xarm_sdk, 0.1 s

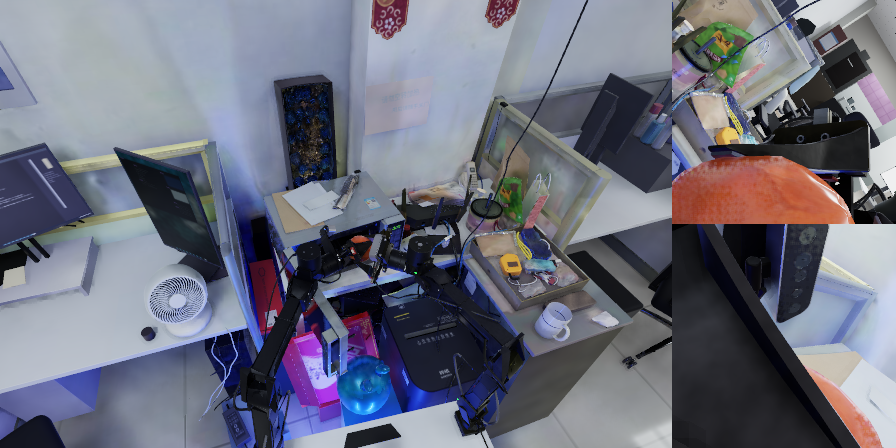R 398 -32 378, 56 82 -2, 74 -50 44, 68. L 394 -44 382, 38 -92 -2, -51 -23 83, 87. Camera -280 175 1167, 70 -15 -70, -20 -98 0
right.set_servo_cartesian([398.2, -31.9, 378.3, 92.0, -63.7, 143.8])
right.set_gripper_position(656)
left.set_servo_cartesian([394.2, -44.1, 382.1, 91.1, -34.0, 21.9])
left.set_gripper_position(844)

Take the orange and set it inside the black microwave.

right.set_servo_cartesian([397.1, -31.8, 379.7, 91.2, -63.6, 145.1])
right.set_gripper_position(260)
left.set_servo_cartesian([394.2, -41.9, 381.6, 91.4, -33.9, 21.9])
left.set_gripper_position(848)
